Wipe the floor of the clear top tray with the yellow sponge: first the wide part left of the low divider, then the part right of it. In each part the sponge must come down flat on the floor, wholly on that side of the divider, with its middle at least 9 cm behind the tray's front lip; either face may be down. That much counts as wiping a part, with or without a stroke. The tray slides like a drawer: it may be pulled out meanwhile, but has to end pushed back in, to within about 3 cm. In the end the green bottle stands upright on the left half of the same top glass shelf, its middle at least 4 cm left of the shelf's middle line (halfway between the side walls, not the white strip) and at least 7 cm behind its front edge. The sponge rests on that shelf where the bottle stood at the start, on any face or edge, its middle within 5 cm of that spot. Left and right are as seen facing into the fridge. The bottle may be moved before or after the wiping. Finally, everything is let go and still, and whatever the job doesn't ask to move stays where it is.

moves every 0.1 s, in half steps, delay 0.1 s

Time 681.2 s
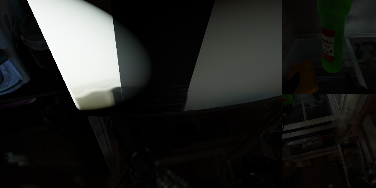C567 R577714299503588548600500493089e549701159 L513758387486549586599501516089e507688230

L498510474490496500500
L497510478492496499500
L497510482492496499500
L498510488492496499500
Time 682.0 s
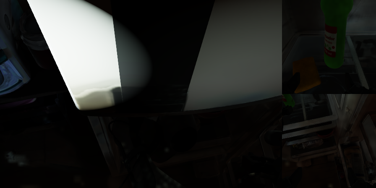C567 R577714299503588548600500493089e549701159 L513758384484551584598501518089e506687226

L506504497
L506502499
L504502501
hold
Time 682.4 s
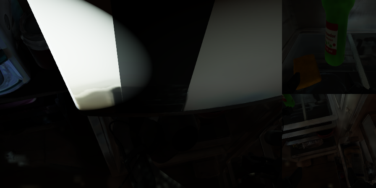C567 R577714299503588548600500493089e549701159 L513759383484553583598501519089e505686226

hold
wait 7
L505500530504504501500
L509500555507508503500
L514500579511512502500
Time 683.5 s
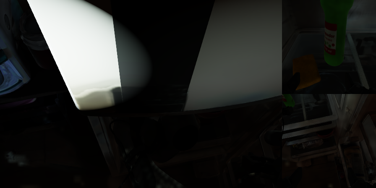C567 R577714299503588548600500493089e549701159 L513759384484553583598501518089e506686228

L517502595514514502500
L515504593512514500500
L515504583510512500500
L515502569508510501500
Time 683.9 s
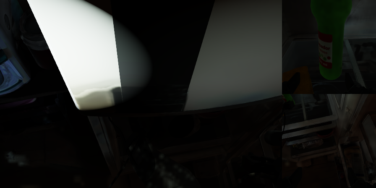C567 R577714299503588548600500493089e549701159 L513759396487550586599501515089e508687239

L519500544506510501500
L519500533506510501500
L519502527506508501500
L516504526506508501500
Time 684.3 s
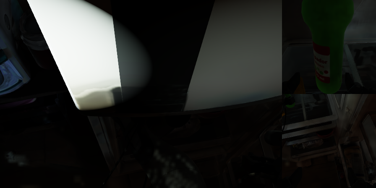C567 R577714299503588548600500493089e549701159 L514759403488548587599501513089e509688247

L512504526504508501500
L510504527507508503500
L510504525507508503500
L510502525506508501500
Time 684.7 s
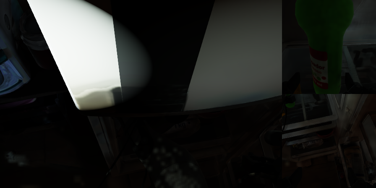C567 R577714299503588548600500493089e549701159 L514759406489548587599500512089e509688250

L511504520504508501500
L511504517504508501460
L512504510504506501460
L513502506504506501460
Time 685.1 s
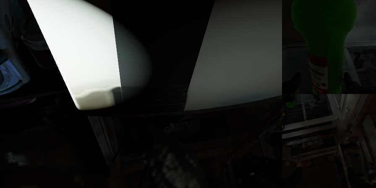C567 R577714299503588548600500493089e549701159 L514759409489547588599500512081e508688252

L514502502504506501460
L510504500504506501460
L506506501503506504460
L506506501502504502460
